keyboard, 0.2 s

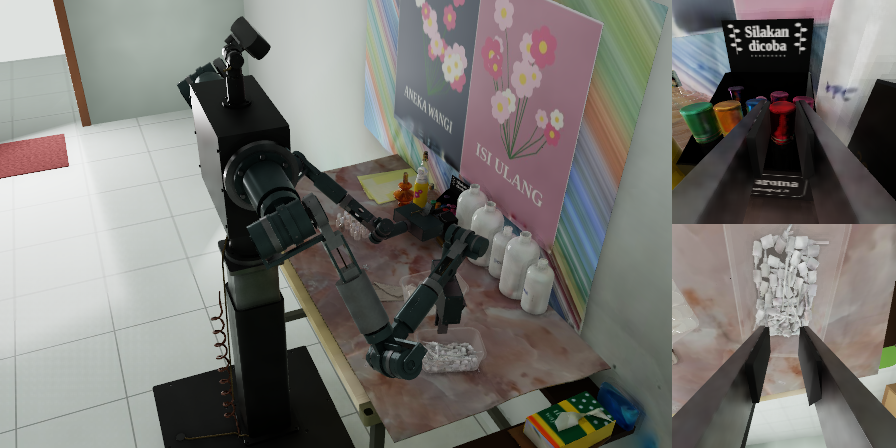R 268 1179 1265, -1 100 -1, 9 -1 -100, 22. L 358 1228 1862, 82 6 57, 57 0 -82, 18. Base. Camera 1303, 0 56 83, 100 0 0

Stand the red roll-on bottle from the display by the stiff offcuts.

L> a2 r9 s1 x4
